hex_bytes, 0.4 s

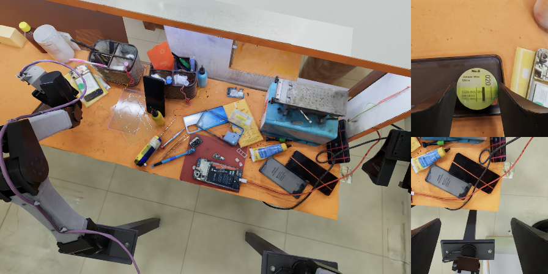R 370 447 68, 8 86 51, 99 0 -16, 87. L -543 734 387, -74 38 55, 59 -2 81, 48. Camera 774, 0 96 29, 100 0 0

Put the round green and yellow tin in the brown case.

8008008008008008000007F78018038018017F69EE
